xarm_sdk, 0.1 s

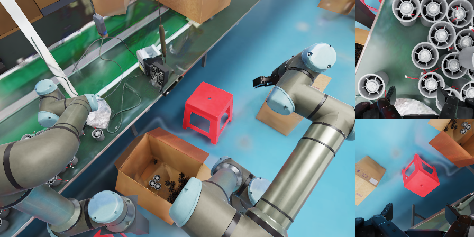R 372 -366 1150, 48 -3 -88, 1 100 -3, 88. L 438 534 838, -1 0 -100, 31 95 0, 72. Camera -157 32 1779, 54 -3 -84, -8 -100 -1
right.set_servo_cartesian([371.7, -365.7, 1149.6, -178.4, 28.7, -179.8])
right.set_gripper_position(850)
left.set_servo_cartesian([438.1, 533.8, 837.5, -179.9, -0.3, 162.0])
left.set_gripper_position(700)

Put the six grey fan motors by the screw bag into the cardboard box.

left.set_servo_cartesian([449.3, 564.3, 822.9, -179.9, -0.3, 161.9])
left.set_gripper_position(696)
